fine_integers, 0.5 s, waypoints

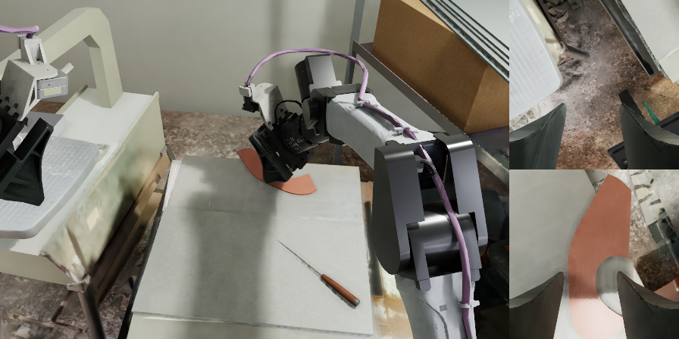R 519 -18 62, 31 60 -74, 90 -44 2, 52. L 267 282 237, 43 -31 -85, -56 -83 1, 53. Camera -102 -62 666, 71 9 -70, 13 -99 0
51892,-1822,6183,-22209,-14049,-8813,5234,26737,28245,23735,27383,-8373,7816,5273

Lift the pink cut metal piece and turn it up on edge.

50842,-2117,4162,-22384,-13962,-8178,1768,26736,28245,23735,27385,-8374,7809,5290
